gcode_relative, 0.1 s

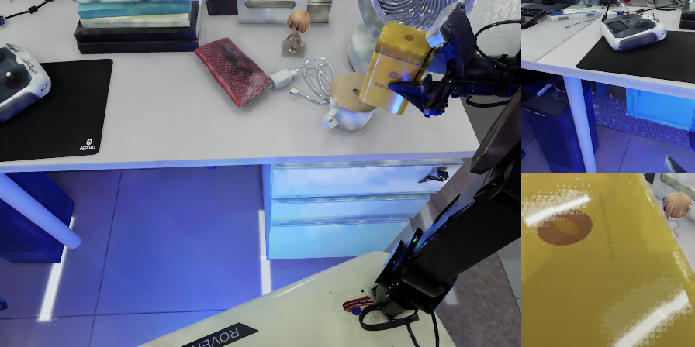R 283 -433 178, 75 48 -46, 55 -83 3, 59. L 235 301 108, 98 5 -21, 4 -100 -6, 87. Camera -38 -58 597, 48 -19 -86, -37 -93 0

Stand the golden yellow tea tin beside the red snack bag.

T1 G91 G1 X8.2 Y24.5 Z-0.4 A-0.2 B0.2 C2.0 S18.2
